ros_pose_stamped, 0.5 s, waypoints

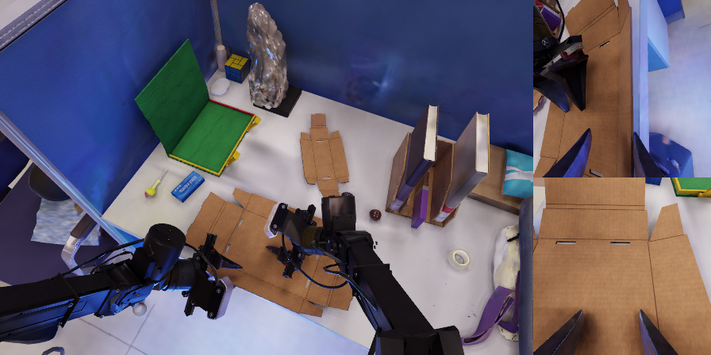R 442 -25 13, 11 77 -63, 99 -14 0, 51. L 334 39 38, 34 -73 -59, -79 12 -61, 40. Camera 166 -77 747, 50 13 -86, 24 -97 0
right_pose: {position: {x: 0.4422, y: -0.0254, z: 0.0131}, orientation: {x: -0.682, y: -0.593, z: -0.324, w: 0.280}}
right_gripper: {position: 0.0511}
left_pose: {position: {x: 0.3343, y: 0.0387, z: 0.0383}, orientation: {x: 0.490, y: -0.746, z: 0.447, w: 0.062}}
left_gripper: {position: 0.0400}

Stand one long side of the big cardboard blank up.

right_pose: {position: {x: 0.4420, y: -0.0300, z: 0.0025}, orientation: {x: -0.691, y: -0.596, z: -0.310, w: 0.266}}
right_gripper: {position: 0.0503}
left_pose: {position: {x: 0.3560, y: 0.0369, z: 0.0374}, orientation: {x: 0.568, y: -0.732, z: 0.329, w: 0.179}}
left_gripper: {position: 0.0399}
